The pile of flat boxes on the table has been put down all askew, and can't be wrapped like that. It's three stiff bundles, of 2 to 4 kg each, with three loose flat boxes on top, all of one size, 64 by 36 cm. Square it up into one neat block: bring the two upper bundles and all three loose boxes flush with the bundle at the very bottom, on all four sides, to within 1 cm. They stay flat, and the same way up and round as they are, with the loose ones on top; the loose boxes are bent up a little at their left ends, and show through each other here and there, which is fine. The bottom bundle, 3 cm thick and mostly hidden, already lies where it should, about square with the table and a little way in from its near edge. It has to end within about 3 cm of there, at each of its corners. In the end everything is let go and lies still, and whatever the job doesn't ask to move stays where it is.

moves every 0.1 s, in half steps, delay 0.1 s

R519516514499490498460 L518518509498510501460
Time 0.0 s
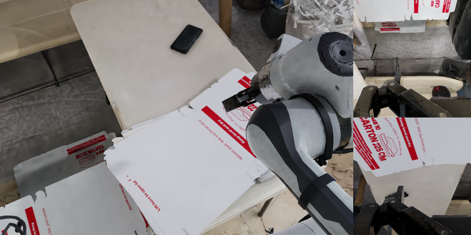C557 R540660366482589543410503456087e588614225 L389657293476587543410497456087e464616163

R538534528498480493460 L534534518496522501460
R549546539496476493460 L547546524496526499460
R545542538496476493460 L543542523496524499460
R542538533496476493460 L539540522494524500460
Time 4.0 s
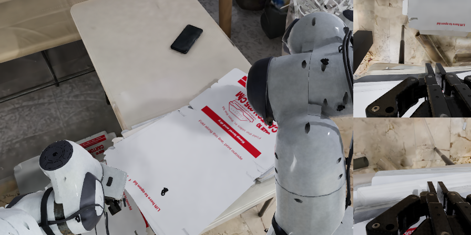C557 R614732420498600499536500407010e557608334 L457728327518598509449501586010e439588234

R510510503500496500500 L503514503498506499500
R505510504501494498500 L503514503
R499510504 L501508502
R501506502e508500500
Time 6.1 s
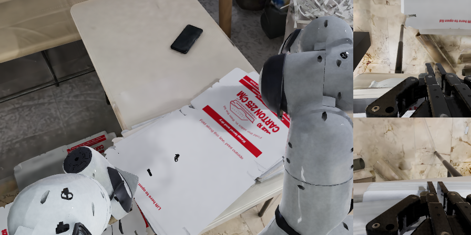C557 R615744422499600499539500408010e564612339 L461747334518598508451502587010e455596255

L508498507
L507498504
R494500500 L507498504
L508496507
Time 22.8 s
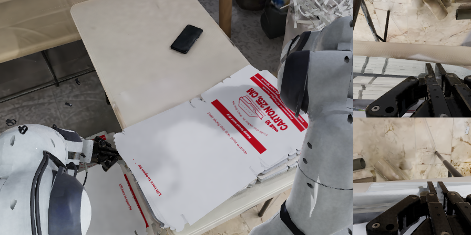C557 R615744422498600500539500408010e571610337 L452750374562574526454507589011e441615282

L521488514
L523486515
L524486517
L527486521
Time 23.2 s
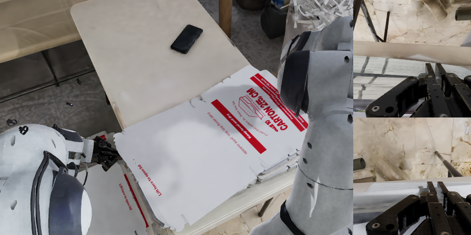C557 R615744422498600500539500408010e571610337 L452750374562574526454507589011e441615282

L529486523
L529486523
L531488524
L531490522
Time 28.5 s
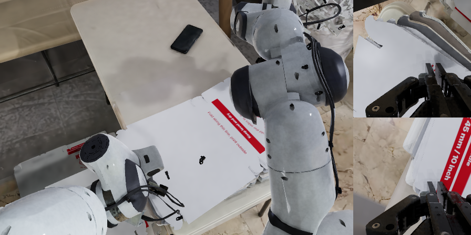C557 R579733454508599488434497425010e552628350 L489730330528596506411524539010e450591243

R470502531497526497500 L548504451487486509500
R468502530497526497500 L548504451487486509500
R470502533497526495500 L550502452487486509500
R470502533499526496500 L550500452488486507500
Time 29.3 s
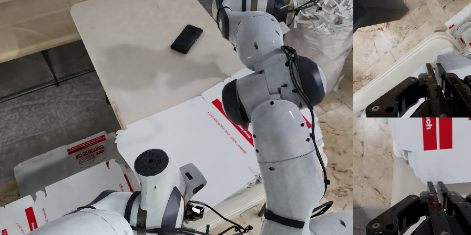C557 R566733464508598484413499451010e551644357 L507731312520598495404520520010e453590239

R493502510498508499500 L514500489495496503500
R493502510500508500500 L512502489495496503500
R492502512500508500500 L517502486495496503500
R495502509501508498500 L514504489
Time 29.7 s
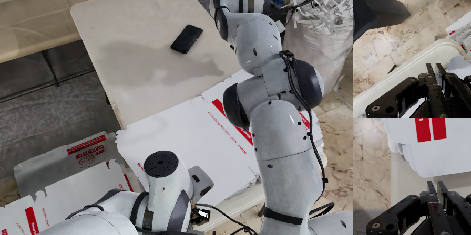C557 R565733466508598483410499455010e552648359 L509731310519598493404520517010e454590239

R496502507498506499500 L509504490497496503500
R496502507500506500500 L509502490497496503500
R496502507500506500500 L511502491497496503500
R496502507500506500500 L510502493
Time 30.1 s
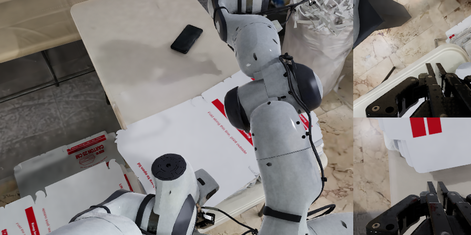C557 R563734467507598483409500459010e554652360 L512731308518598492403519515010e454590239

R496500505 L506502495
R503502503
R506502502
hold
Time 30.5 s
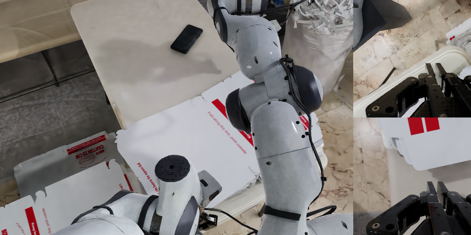C557 R563734468507598482408500461010e555654361 L512732307517598491403518514010e454590239

hold
hold
hold
hold
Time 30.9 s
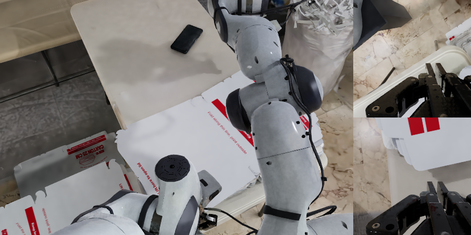C557 R563734468507598482408499461010e555654361 L512732307517598491403518514010e455590239

hold
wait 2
R498526499 L508514502502500501500
R496550499 L513528506505500504500
R496568499 L517538507509500505500
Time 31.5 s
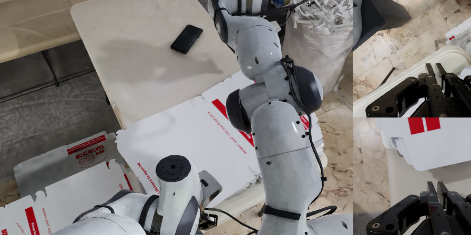C557 R563738468507598482408499461010e555656361 L513734308516598493403517514010e456591240

R494564500 L517536507512500503500
R492546500 L513526506512500503500
R496540501 L509522505510498503500
R498526501 L508514502509498505500
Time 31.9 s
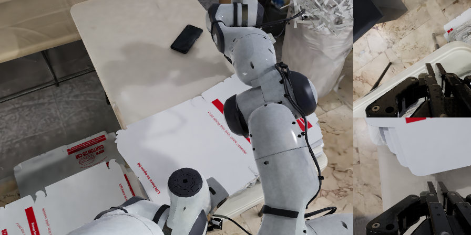C557 R562751467507598482408500461010e554661361 L516741309513599500402513515010e461593244

R498516501 L503508503509500505500
R516504488 L484504512509500505500
R532500476 L467502521510500503500
R546498465 L454500528508500502500
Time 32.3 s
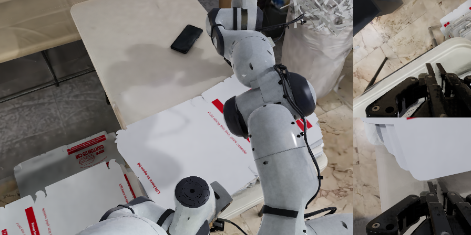C557 R566752465507598482408499461010e553657361 L513742312510599507402509516010e461594245

R542498464 L457498525
R533502472 L467496520
R525502478 L473498515
R512498489 L490498507
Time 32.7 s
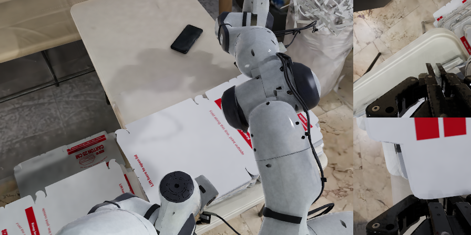C557 R572752460507598482408499461010e551649359 L507742316509599508402508516010e460593246

R505498491 L494498505
R502498494 L498496506
R504500493 L496496507
R504498493 L495496511
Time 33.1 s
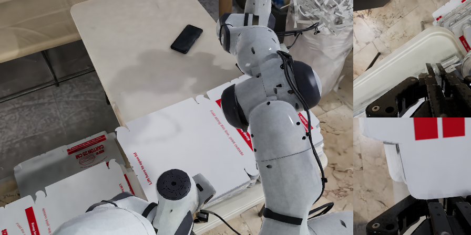C557 R573752459507598482408500461010e551647359 L506742317509599507402508516010e460593246

R504498493 L494496513
R506498493 L492496514
R509498492 L490498514
R510500493 L487498515
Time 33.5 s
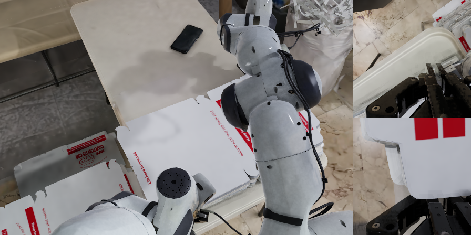C557 R574752458507598482408499461010e551646358 L506742317509599507402508516010e460593246

R508500494 L485498516
R511500491 L483498516
R514500489 L483498516
R516500488 L481498515
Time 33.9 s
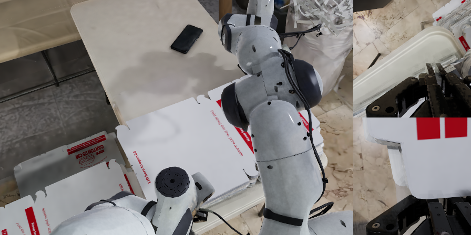C557 R574752458507598483408499461010e551646358 L505741317510599507402508516010e459593246

R517500486 L481500515
R500500500500500500500 L500500500500500500500
R500500500 L500500500
hold
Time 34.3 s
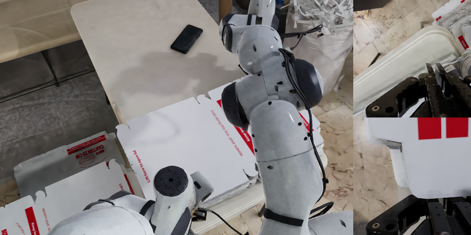C557 R575752458507598483408500460010e551645358 L505741317509599506402508516010e459593246

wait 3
R503500497 L499500504
R504500495 L498500506
R504500493498500499500 L498500508502500499500
R506500493 L497500510
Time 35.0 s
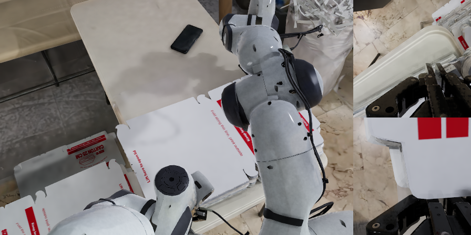C557 R575752458506598483408499461010e551645358 L505741317510599506402508516010e459593246

R507500490 L497500512
R510500488 L495498515
R512500489 L495498515
R514500487 L494498515
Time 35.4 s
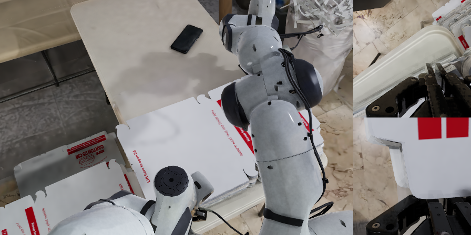C557 R575752458506598484408499461010e551645358 L505741317510599506402508516010e459593246

R517500486 L493500517
R517500484 L493500517
R517500484 L493500517
R517502484 L493500517
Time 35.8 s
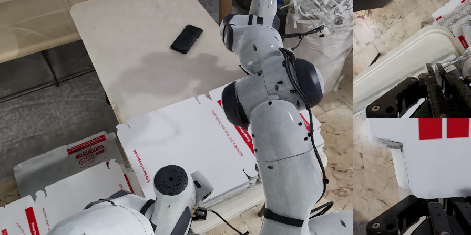C557 R576752458506598484408499461010e551644358 L505741318510599506402509516010e459593246

R517502486 L492500519
R517502484 L491500518
R517502484 L491500518
R518502482 L493500517
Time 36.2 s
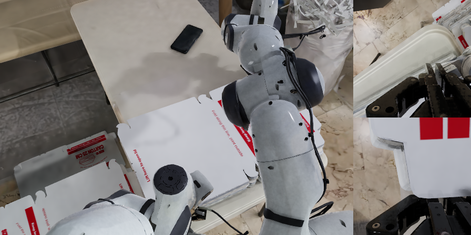C557 R577751457506599484408499461010e551644357 L505741318510599506402509517010e459593246

R518502480 L493502517
R517504478 L493502517
R519504477495502496500 L494502515
R520504475495502496500 L492502514
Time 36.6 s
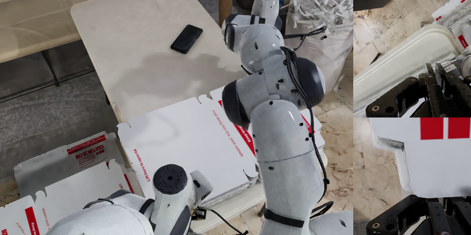C557 R578751457506599485408500461010e551643357 L505741318510599506402509516010e459593246

R518502474495500496500 L492502512
R516502473494500498500 L493502510
R517502472494500498500 L493502510
R517502472494500498500 L493504508
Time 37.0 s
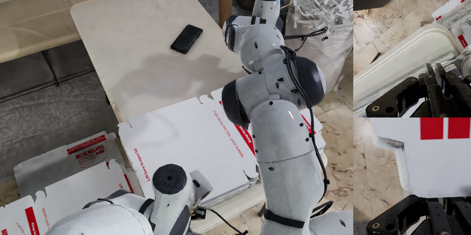C557 R579751456507599485408500461011e551642357 L504741318510599507402509516010e459593246

R514502473494502498500 L493504508
R514502473492502498500 L492504506
R500500500500500500500 L500500500500500500500
R500500500
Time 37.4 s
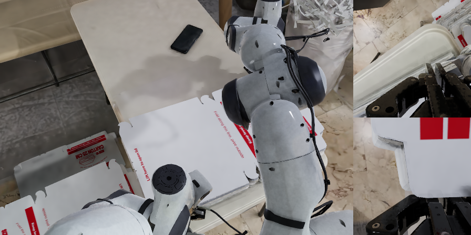C557 R580751455507599485408500461011e551641357 L504741318510599506402509517010e459593246

R493500508
R494502507
R496502505
hold
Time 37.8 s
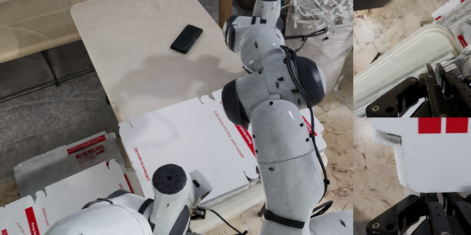C557 R579752456507599485408501461011e551642357 L504741318510599507402509517010e459593246

hold
hold
hold
R494480513 L505488489
R489460524 L509476476
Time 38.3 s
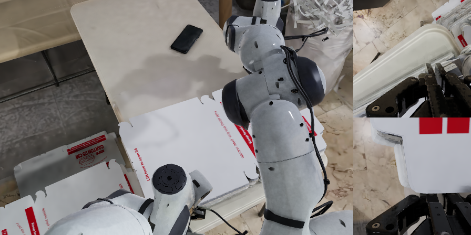C557 R578749458507599485408501461011e551641357 L505740317510599507402509517010e457592244

R492438519 L507456477
R503434505 L499448489
R505432497498502499540 L496446501499500502540
R501428496498500499540 L496448499499500502540
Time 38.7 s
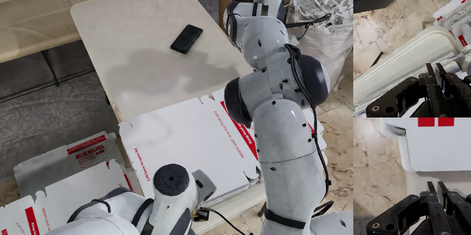C557 R578735460506599485408500461018e552638355 L506730315510599507402509517018e452590237

R499430498499500498540 L499446498500500500540
R501432498499500498540 L495446496500500500540
R501432498498500499540 L494448498499500502540
R502432499500500500540 L496448499499500502540
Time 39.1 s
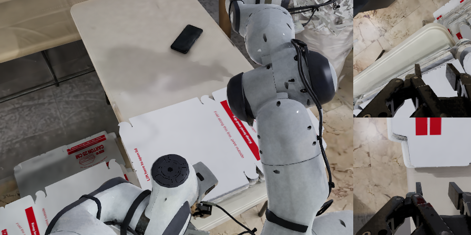C557 R577722460507599485408500461052e553634354 L506720315511599507402509517051e448588231

R502460499500500500536 L498468499499500502537
R501490496499500498526 L497490497499498502528
R502510499499500498516 L497504497499498502519
R502504501501500498506 L498502499500500500510
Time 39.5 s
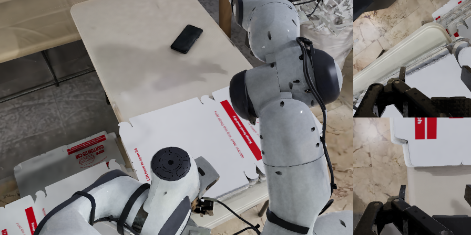C557 R577718459507598484408500461088e553632353 L506717315510599507402509516088e445588228

R502496501
hold
hold
hold
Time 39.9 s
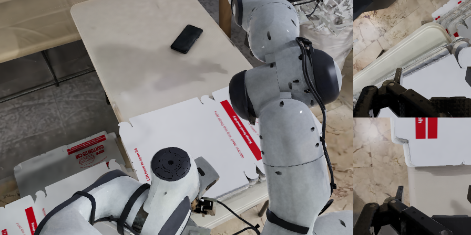C557 R578717459507599484408500461087e553632353 L505717315510599507402509516088e446588228

hold
hold
hold
hold
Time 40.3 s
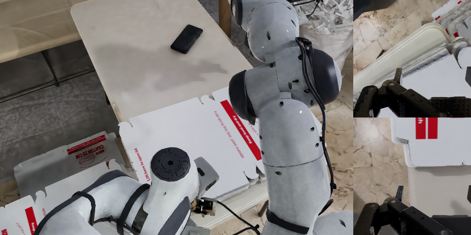C557 R578717459507599485408501461087e553632353 L505716315510599507402509516088e445588228

hold
hold
hold
hold
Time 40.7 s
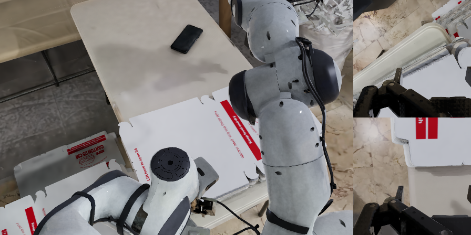C557 R578717459507599485408501461087e553632353 L505716315510599507402509516088e445588228

hold
hold
hold
hold
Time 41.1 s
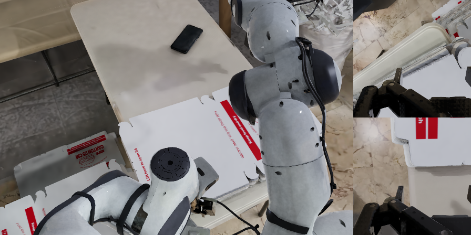C557 R578717459507599485408501461087e553632353 L505716315510599507402509516088e445588228

done
